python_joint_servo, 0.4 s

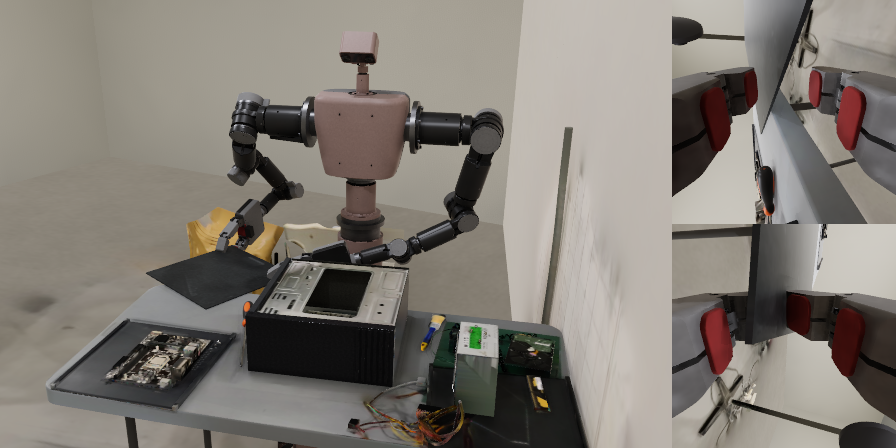R joints -140 73 22 -43 -108 111 72, 62 -497 6, 94 -21 -27, 26 -6 96, 8. L joints -78 -103 154 -57 57 -9 51, 248 -228 3, 20 -93 -31, -7 30 -95, 61. Camera 2072 432 912, -91 -23 -34, -24 97 0
right.servo_j([-2.445, 1.277, 0.382, -0.747, -1.887, 1.938, 1.252])
right.gripper.move(0.008)
left.servo_j([-1.366, -1.804, 2.696, -0.990, 1.001, -0.152, 0.887])
left.gripper.move(0.061)

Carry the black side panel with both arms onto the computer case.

right.gripper.move(0.007)
left.servo_j([-1.380, -1.915, 2.651, -0.868, 0.992, -0.170, 0.952])
left.gripper.move(0.057)
